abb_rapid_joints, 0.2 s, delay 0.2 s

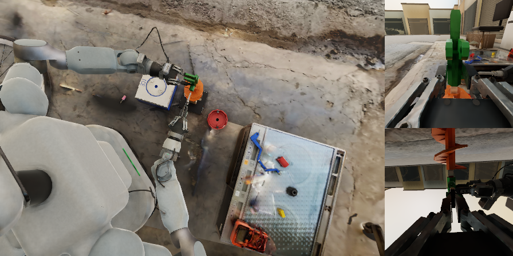R joints -43 48 -54 104 -156 -22 -38, 404 54 331, 80 60 0, -60 80 0, 8. L joints 59 -38 6 -88 -48 -27 30, 489 123 352, 61 -79 0, -79 -61 0, 26. Camera 319 -126 1253, 6 9 -99, 83 -56 0
T_ROB_R: MoveAbsJ [-43.1,48.5,-53.9,104.3,-155.8,-22.4,-38.0], vmax, fine, tool0;
T_ROB_R: g_MoveTo 7.6;
T_ROB_L: MoveAbsJ [59.0,-37.7,6.5,-88.3,-47.6,-26.8,29.5], vmax, fine, tool0;
T_ROB_L: g_MoveTo 26.0;

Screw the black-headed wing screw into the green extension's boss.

T_ROB_R: MoveAbsJ [-41.8,49.7,-53.7,103.5,-154.4,-21.2,-36.9], vmax, fine, tool0;
T_ROB_R: g_MoveTo 0.0;
T_ROB_L: g_MoveTo 0.0;
